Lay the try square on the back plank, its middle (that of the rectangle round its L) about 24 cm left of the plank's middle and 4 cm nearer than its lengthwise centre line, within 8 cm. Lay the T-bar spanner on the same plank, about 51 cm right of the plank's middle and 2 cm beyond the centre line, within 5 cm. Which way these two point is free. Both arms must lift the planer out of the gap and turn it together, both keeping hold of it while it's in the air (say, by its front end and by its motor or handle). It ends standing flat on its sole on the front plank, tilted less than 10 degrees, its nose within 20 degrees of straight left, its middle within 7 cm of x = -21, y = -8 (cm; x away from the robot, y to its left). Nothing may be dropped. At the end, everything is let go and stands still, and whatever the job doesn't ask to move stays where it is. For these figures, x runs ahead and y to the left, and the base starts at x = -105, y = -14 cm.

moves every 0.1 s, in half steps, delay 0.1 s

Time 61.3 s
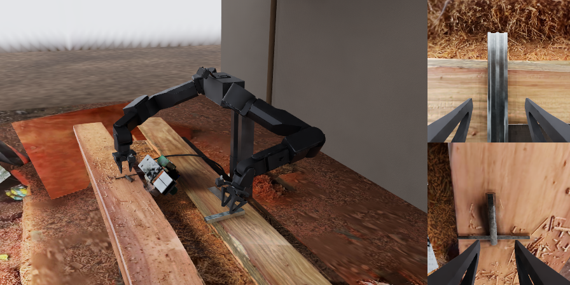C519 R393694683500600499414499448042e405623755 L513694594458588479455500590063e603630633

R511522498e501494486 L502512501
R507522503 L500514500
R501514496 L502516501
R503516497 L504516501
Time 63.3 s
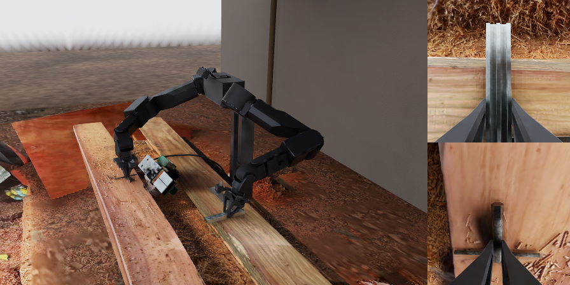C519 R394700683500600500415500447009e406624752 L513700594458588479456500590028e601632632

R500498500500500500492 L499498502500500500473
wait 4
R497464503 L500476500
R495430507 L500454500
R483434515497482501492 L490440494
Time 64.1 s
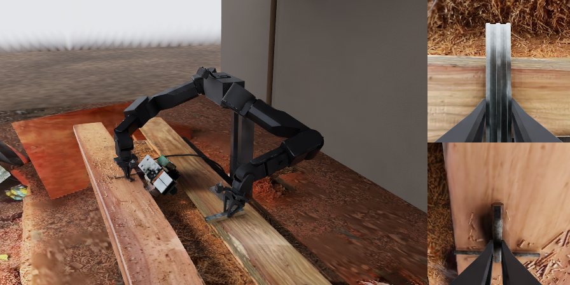C519 R396698683502600502415503447009e405623752 L513699594460589480455500589028e601632632

R458450531497468503492 L477432487
R444476549499470504492 L456452474497504503490
R440488556499472504492 L437464458495506502490
R441488559497472501492 L423476451497506503490
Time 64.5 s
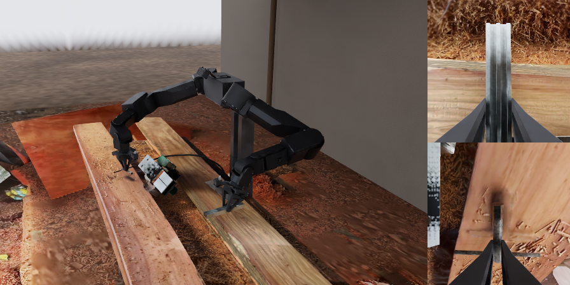C519 R391693689501600502432502427009e404617754 L510691591460589480454499589028e600631629

R444480549496472500492 L428488448
R448480544496470499492e493472523 L437496448
R456484541495470496492e490442515 L437494446
R455478549499464504492 L436492445
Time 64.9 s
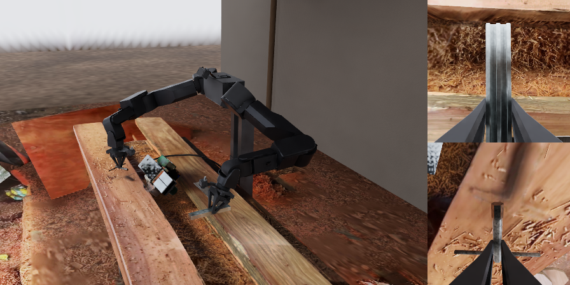C519 R382694699503600500451502413009e403615759 L496690583458589480455499589028e589633618

R454476553502460507492 L438490444496502500490
R459488561503462503492 L437492446
R459492561503462503492 L438490444
R458490563503464503492 L439488442
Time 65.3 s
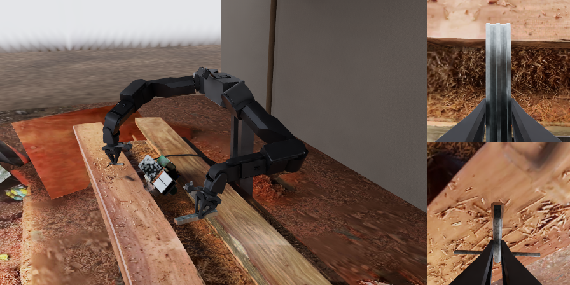C519 R373692708502600499477499403009e401602760 L484690575458588480456499590028e578635608

R456490562503464503492 L440488440498500499490
R457490556503464503492 L441490441
R460490558504466501492 L442488439
R459488557502466501492e498496544 L445486438
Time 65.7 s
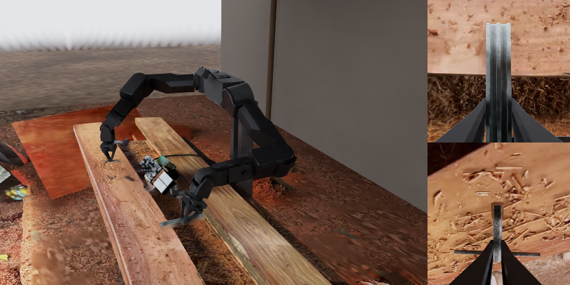C519 R366693718502600500506500400009e401596764 L471691567457589482457498590028e565636601

R452488558501468503492e498506555 L445486436
R456492554494472500492 L446492440498498499490
R459500555498470499492 L444498444
R456496558500468500492 L446502447
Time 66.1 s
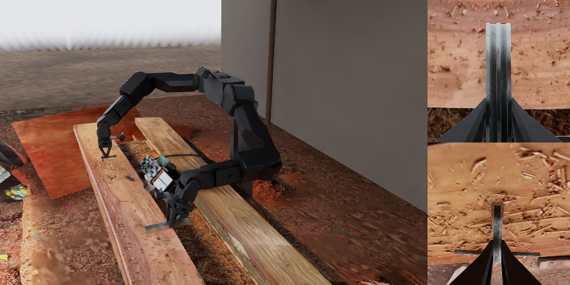C519 R358691727501600500534499406009e401596771 L459689557458588481459500591028e551638597

R450494562501470503492e502520544 L446500445
R448496568500472504492e503528548 L462518455
R458502552492476499492 L478536468
R467494535499488502492 L498534484
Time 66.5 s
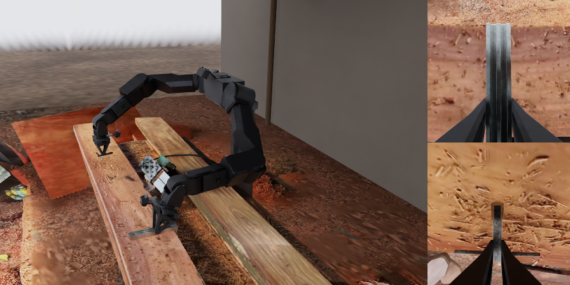C519 R351692737501600501559500419009e401600777 L449691549457588480458500591028e539641595

R475504520499492502492 L502524490
R488518510499484502492e500528504 L501510487
R488526515499488502492e502534505 L502510490
R496522499494490498492 L502512494500500500490
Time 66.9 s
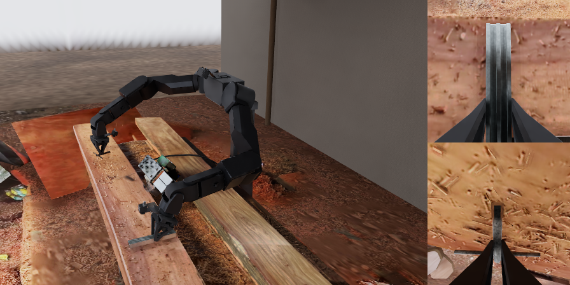C519 R347695743500600502568502426009e401603778 L448697549458589481458500591028e535643596

R489506502497494501492 L502506494
R489502496 L503504493
R494504493 L501502492
R498510495497498501492 L500502494
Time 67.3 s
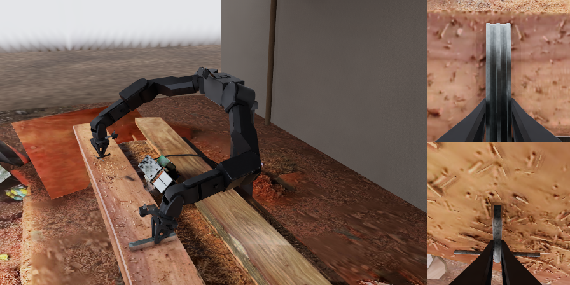C519 R346698744501600501571500429009e401607778 L448699549458589481458499591028e535643596

R498512495 L500502494
R497508497500498500492 L500504494
R496502494 L502504494
R498500495e500508504 L503502497
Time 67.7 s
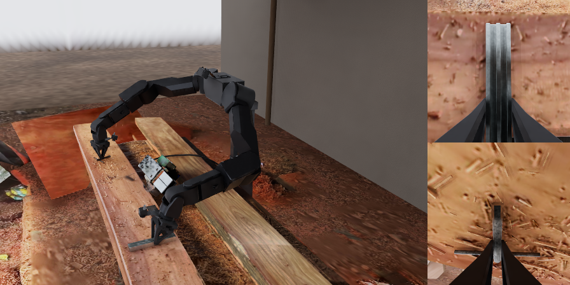C519 R346701744501600501572500430009e402609777 L448700548458589481458499591028e535644596

Re501506509 L503502497
R502500494 L503502497
L503502497
L503502497
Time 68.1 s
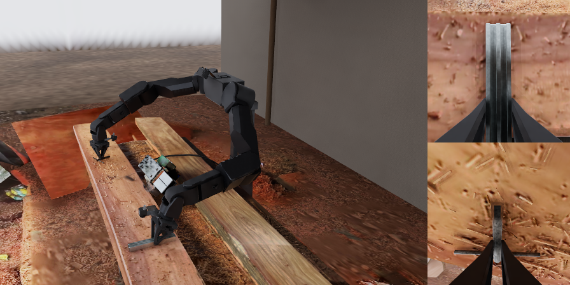C519 R346701743500600502572501431009e402609777 L448700548458589481458499591028e534644596

L503502497
L503502499
hold
hold
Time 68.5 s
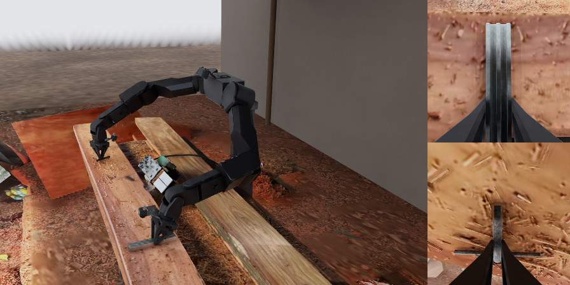C519 R346701743500600501572500431009e402610777 L448700548458589481458500591028e534644596

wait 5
R500498500500500500524 L502502501500500500523
R500498500500500500524 L502502501500500500523
R500498500500500500519 L500500500500500500520
R496492499 L496492500
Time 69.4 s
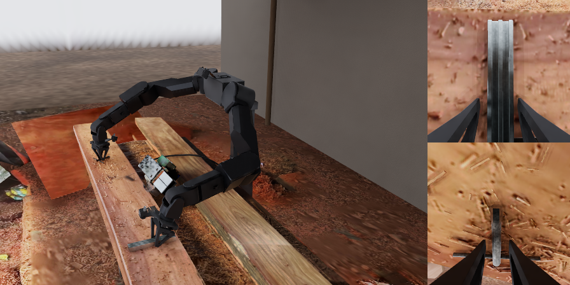C519 R347702743501600501572500431029e402610777 L448701548458589481458500591046e534644596

R494490498 L497492501
R496492499 L497494501
R496494499 L497492501
R498474499 L497446501499502502500
R498454499 L498402499497504501500
R496436499 L490388503487530512505
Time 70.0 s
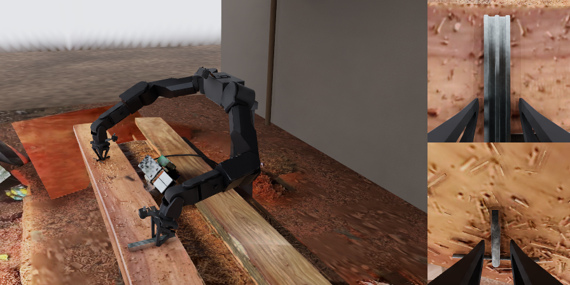C519 R347700743502600502572500431031e402609777 L448699550460590483459499591048e535643596

R496432500 L498400495478550517505
R503438497491492495506 L510430506476552512506
R510442491485484488506 L509448521477552510500
R512446490483486487509 L514468535474556507506
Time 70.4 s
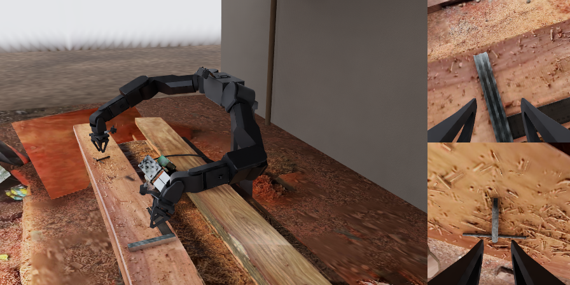C519 R348689742505600499576496435034e402602782 L446682552445583488492508599054e540635593

R514446491483488487506 L512478541473556509505
R523456490483488489509 L514488548473556509506
R530466484483488489506 L512492552473554509500
R545478477482484485509 L512492554472554511506
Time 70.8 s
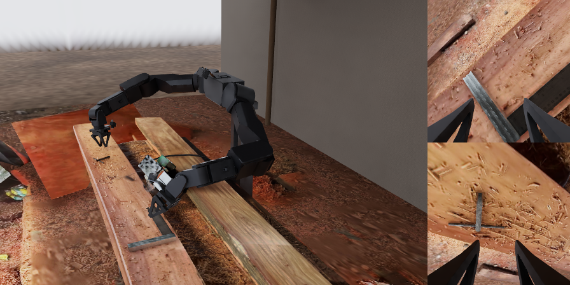C519 R353681739515598489580481444044e402600785 L446678561434575497529529591060e545629592

R547484471480484486506 L509490555472556511505
R549488472478484485509 L508490557472556513506
R549492478479486483506e503498510 L508488559471556515500
R550500481480486484509e502500505 L512494563473556513506
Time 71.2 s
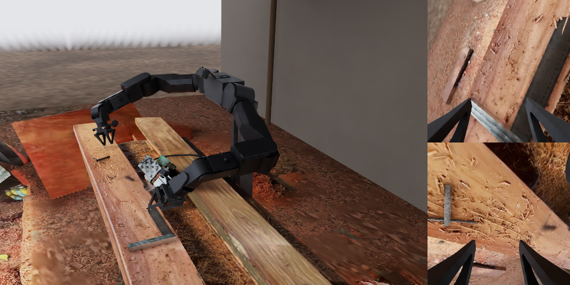C519 R362676733527593476583464458054e403600788 L446678571427568510557551565066e549626591

R550502487484484485506 L511494562473556513505
R550496481480486484508 L511494562473556515506
R551502485480488484506 L511494562475556516500
R552500481476488484509 L515498561476554517506
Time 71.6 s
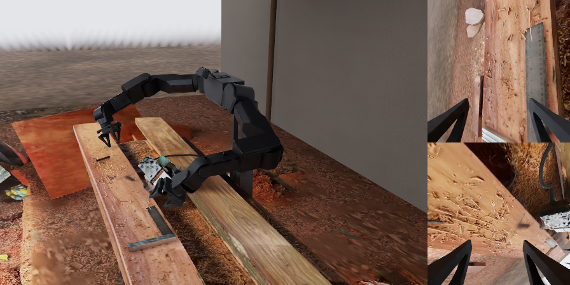C519 R371675728540585466583451473064e403601789 L447676582425561526567570526073e551622591

R551496479475488486506 L514498559476554519505
R548494480477488487508e500508500 L516502558478552519506
R549494478475488486506e499508497 L511500556479552522500
R551502485482488487509 L514502553481552523506
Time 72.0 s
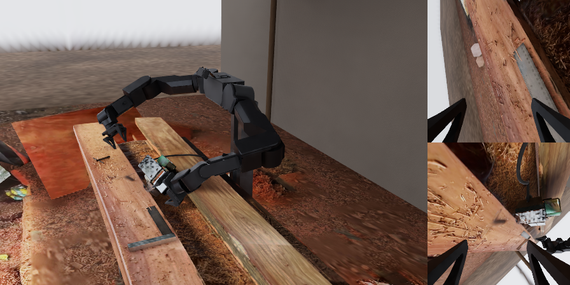C519 R380673723551573455579439490073e404605791 L448675593429555544556582487079e552621591

R552496477477488487506 L509502555484552526500
R559502475475488486509 L509508550486550527506
R555498474475490486506 L505510549490548526500
R553498473475490488509 L502506539489546528505
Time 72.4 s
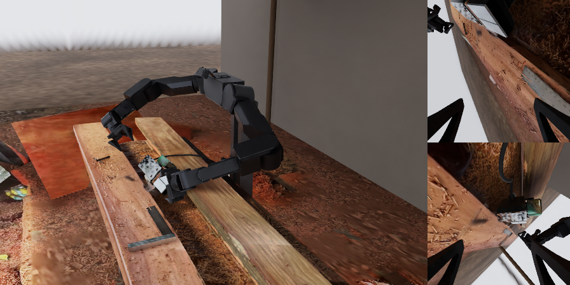C519 R390673718560561448574433507083e404609791 L450675606441549564526587457085e550624591

R552502471474490490506 L499500536490546532500
R549514472476490491509 L495500536493544536506
R546522468477490493506 L495506536495544536500
R537526469481492495507 L493512536496544537506
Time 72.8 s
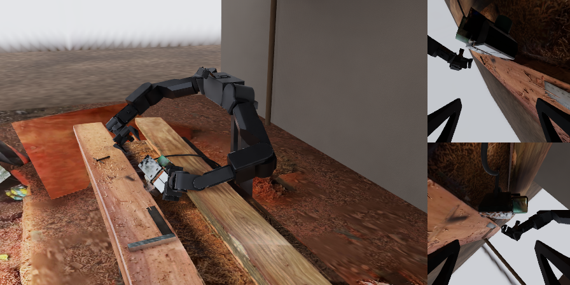C519 R399673714567547442569432524093e405615791 L452675616457541580485584449091e544634593

R525526475487496495500 L490516532498542538500e434538509
R512524485493498497500 L488522532500540539505e424530507
R511520487494500498500 L489528530501540537500
R513520483 L483536534503526525500
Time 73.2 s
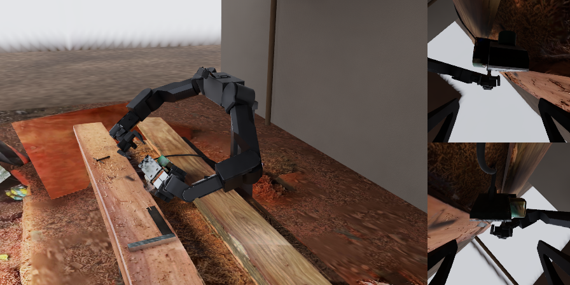C519 R404677710570539440566432533098e405622787 L452678625476533591444572460096e533642596

R516520485 L482542536501512509500e446510507
R511514489 L495524518500506504500e474498501
R505504493 L499508497
R500500496 L493496491
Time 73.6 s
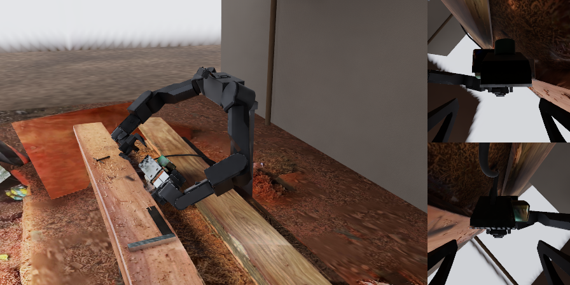C519 R406680708570538440566433534098e406625787 L451684631484530594434567467097e523645597

R500500496 L495496496
R500500496 L494496498
R500500496 L497496497
L496496499
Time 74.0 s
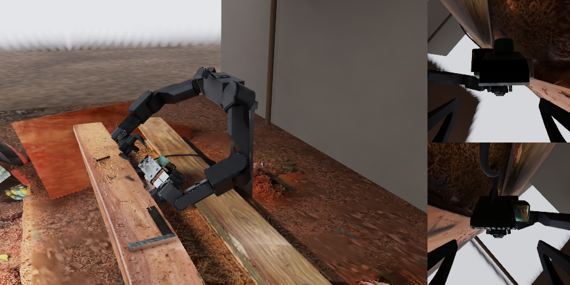C519 R406680708570538440566433534098e406625786 L450684630483530594434567467097e523645597

L496496499
hold
hold
hold
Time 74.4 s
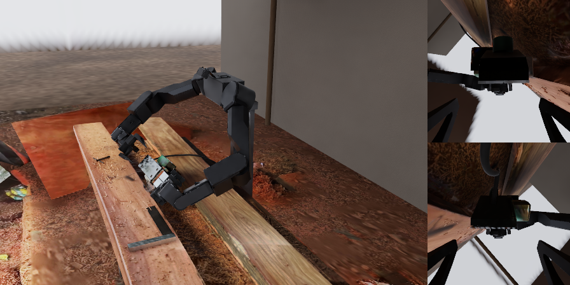C519 R406680708570538440566433534098e406625786 L450684630483530594434567467097e523645597

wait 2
R515508489504496501500 L497508514501500498500
R526516478506494502500 L491516529501500496500
R538516467506490502500 L493522540
R544514468506488500500 L497518542e489496500
R544512470508486501500 L503518542e493490495
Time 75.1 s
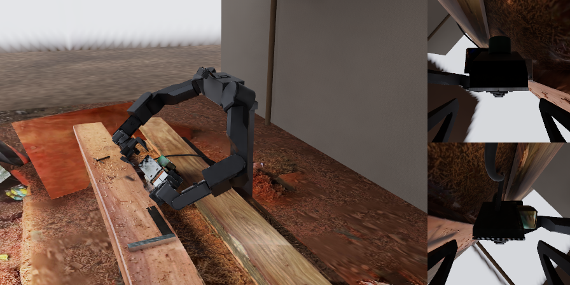C519 R410684704571543444566432532098e406626783 L447686635481528594434568467097e521647599

R544516474511486504500 L514526542496506494500
R541514477510486506500 L505504532
R537510482509486505500 L505504532
R529510485507488503500 L504502529
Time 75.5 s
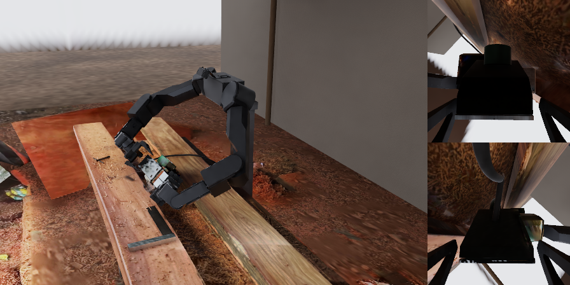C519 R416688698573548452566432532098e406627778 L447691642483530594436569466097e520648599

R520504493504492501500 L508504524e502500501
R515502495504494501500 L507500522e503498499
R513504499505494504500 L511504517
R517504496505492504500 L509500516
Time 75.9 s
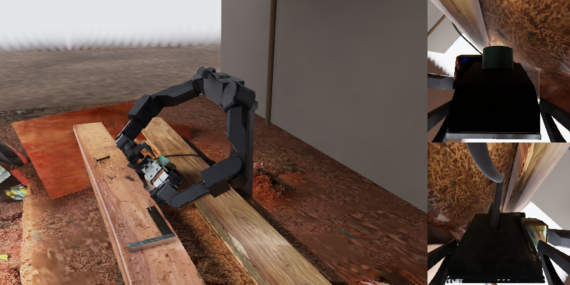C519 R419690696574550455565431532098e405628775 L446692645482529594436569466097e520649600

R518500492506492502500 L506502517
R516500491506492502500 L506502519
R515500493503492503500 L506502524
R510498497503494503500 L507500520
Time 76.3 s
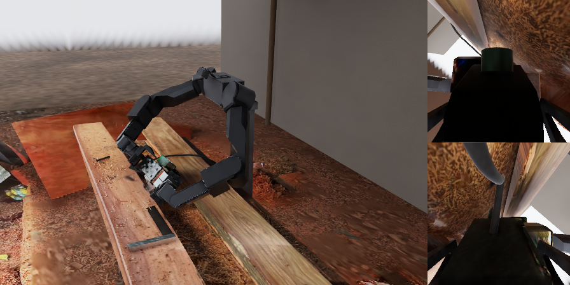C519 R422691694575552459565431532098e405628773 L446693647483530594436569466097e519649600

R506498502 L508498512
R503494503 L508496507
R503494503 L508498507
R503494503 L508498507
R503496503 L508498507
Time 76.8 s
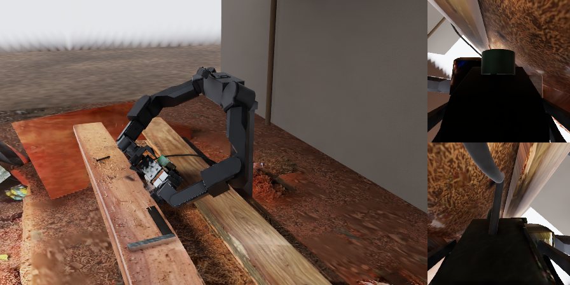C519 R423691694575552460565431533098e405628772 L446693648483530594435569467097e519650600

R501496503 L504496506
L502498501
L502498501
hold
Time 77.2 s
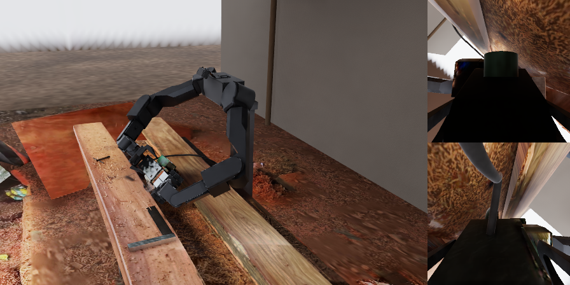C519 R423691694576553461565431533098e405627772 L447693649484530594435569467097e520650601

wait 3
R500498500500500500460 L501498498500500500460
R500500500500500500460 L501498498500500500460
R500498500500500500460 L501498498500500500460
R504496501498498499460 L501496498500500500460
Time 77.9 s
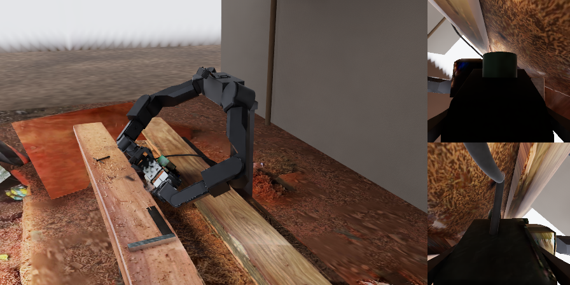C519 R422691694575554461566431531074e405627771 L447693649483530594436569467075e520650601

R504496501498498499460 L501496498500500500460
R504496501498498499460 L500496500499502502460
R504496501 L500498500
R504494501
R504496500
R504494500
R504494500
R504494500
R504494500
R504494500
R508468501 L502470501
R510440502 L506442502
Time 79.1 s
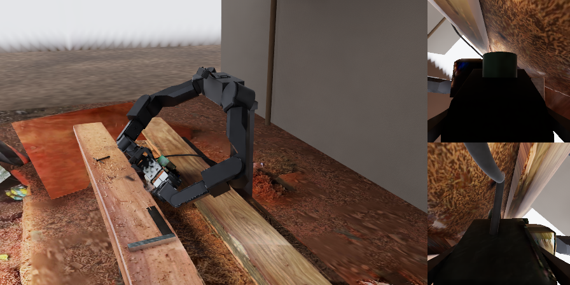C519 R423691694575554461566431531075e405627772 L447693649483530594436569467075e521650600

R516418502495500490490 L512418507506500496490
R513406501493508478490 L513408505515496489490
R510410497494514472490 L512412502520492486490
R512418496494516470490 L514422503523490485490
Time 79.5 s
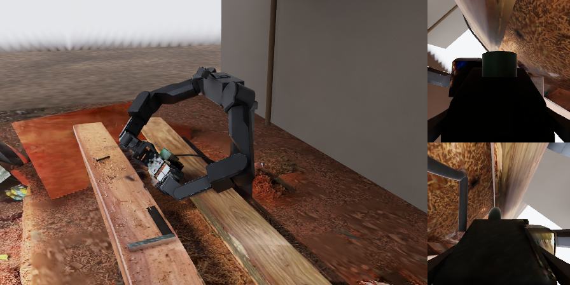C519 R427683696580547462558423526074e404623776 L451684651485526595445578470075e525645597

R510438495495520468490 L514442503522490483490
R510454495495522468490 L514456503522490481490
R508464495496524466490 L510464502521488480490
R506468496498524467490 L516470504521488478490
